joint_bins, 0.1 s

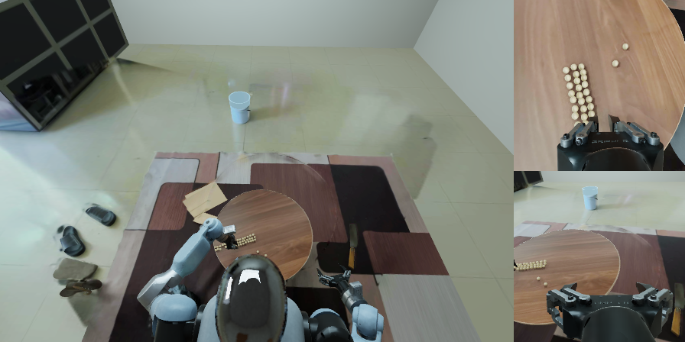R joints -111 78 72 135 18 -33 -39, 291 -331 248, 77 22 -60, 26 -97 -3, 104. L joints 37 -58 5 -88 27 35 72, 431 125 38, 6 -35 -94, -99 -17 0, 20. Camera -43 -9 1356, 62 3 -78, 6 -100 1

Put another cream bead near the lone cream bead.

128 128 128 128 128 128 128 255 129 130 125 128 126 126 128 52
